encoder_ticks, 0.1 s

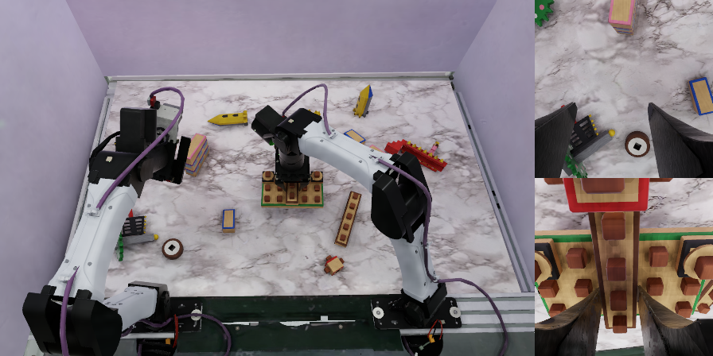R joints 44 123 108 -70 12 46, 305 -21 85, 21 -8 -97, -6 -100 7, 31. L joints -8 66 65 -48 -1 9, 295 276 201, 66 -7 -75, -23 -97 -11, 65. Camera -166 52 944, 50 -1 -87, -1 -100 0
2554,3444,3279,1257,2183,2577,31,1953,2799,2791,1507,2037,2152,65

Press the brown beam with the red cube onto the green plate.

2547,3403,3200,1343,2160,2523,0,1953,2799,2791,1507,2037,2152,65
